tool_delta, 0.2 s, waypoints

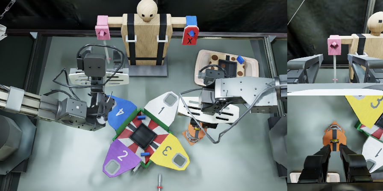R 162 695 210, 0 100 0, -98 0 20, 15. L -112 594 399, 0 7 100, 100 1 0, 54. Camera 808, 0 92 40, 100 0 0

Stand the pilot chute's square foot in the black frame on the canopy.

R500500500500500500517 L500500512500500500501
